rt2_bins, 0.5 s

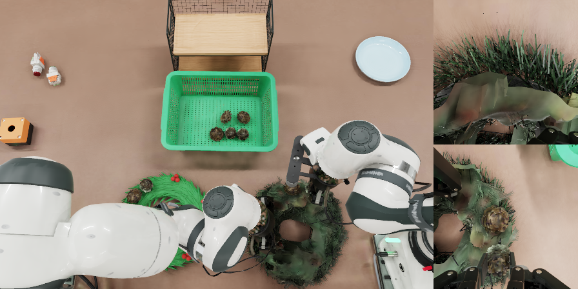R 147 -244 119, 1 -1 -100, 96 -27 1, 31. L 48 -146 37, -2 -45 -89, 100 -4 0, 89. Camera -83 5 1051, 36 1 -93, -1 -100 -2

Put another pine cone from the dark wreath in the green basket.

0 174 159 158 136 120 87 254 128 128 128 128 128 128 1
